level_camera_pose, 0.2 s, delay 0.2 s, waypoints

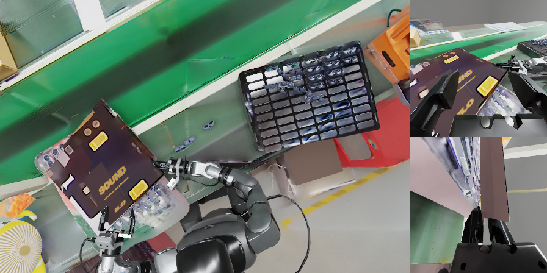R -220 954 -96, -99 11 9, -10 -99 9, 10. L -307 829 -238, 8 24 97, 100 -4 -7, 80. Camera 1032, -3 100 1, 100 3 0
R445739226401511509490401509010 L423707190508524597600496493080

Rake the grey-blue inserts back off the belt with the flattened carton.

R445740226402515509486402513049
